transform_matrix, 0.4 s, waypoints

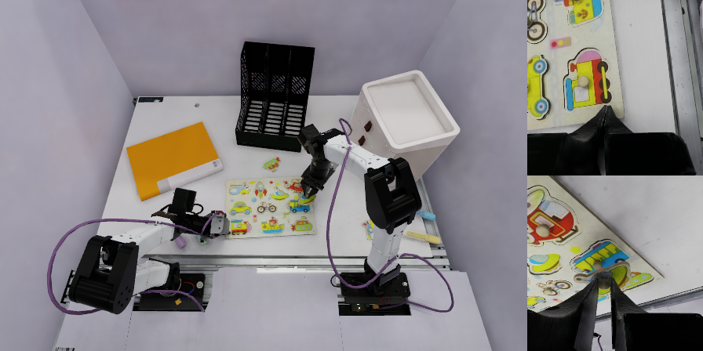R 284 -127 63, -1 0 -100, -62 -78 0, 12. L 162 142 25, 4 -85 -52, -99 4 -14, 0. Camera -169 9 957, 51 2 -86, 0 -100 -2
right matrix: 0.783 -0.623 -0.006 0.284 -0.623 -0.783 0.002 -0.127 -0.006 0.002 -1.000 0.063; gripper: 0.012
left matrix: -0.139 -0.990 0.037 0.162 -0.523 0.042 -0.851 0.142 0.841 -0.138 -0.524 0.025; gripper: 0.000

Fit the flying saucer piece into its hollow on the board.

right matrix: 0.467 -0.884 0.002 0.317 -0.884 -0.467 0.009 -0.047 -0.008 -0.006 -1.000 0.071; gripper: 0.000
left matrix: -0.107 -0.993 0.039 0.159 -0.569 0.030 -0.822 0.150 0.815 -0.110 -0.569 0.015
